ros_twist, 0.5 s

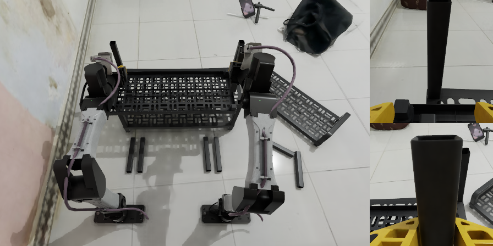R 430 -235 422, 94 6 -33, 4 -100 -6, 22. L 502 247 328, 97 3 -26, 4 -100 3, 62. Camera -117 -35 940, 51 -1 -86, 0 -100 2

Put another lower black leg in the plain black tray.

right_twist: {linear: {x: 0.029, y: 0.055, z: -0.051}, angular: {x: -0.12, y: 0.55, z: 0.07}}
right_gripper: {position: 0.019}
left_twist: {linear: {x: 0.101, y: -0.003, z: 0.009}, angular: {x: 0.07, y: -0.33, z: -0.01}}
left_gripper: {position: 0.063}
